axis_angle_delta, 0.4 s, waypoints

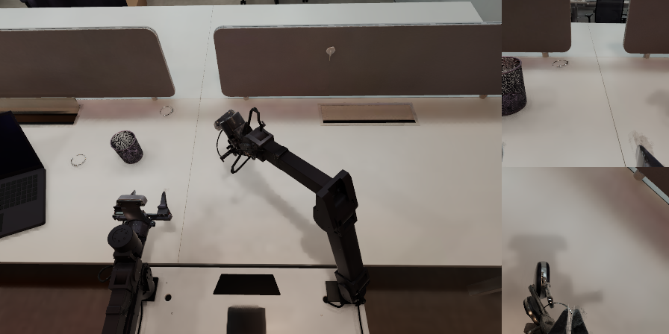R 439 23 159, 66 14 -74, 53 -78 33, 2. L 246 299 140, 99 -3 -11, -3 -100 3, 88. Camera -146 -37 956, 52 3 -86, 2 -100 -2

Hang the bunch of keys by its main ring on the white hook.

right position: 0.9 -2.2 0.6; rotation: 0.00 -1.00 0.03 4.1; gripper: 0.0
left position: 0.0 0.0 0.0
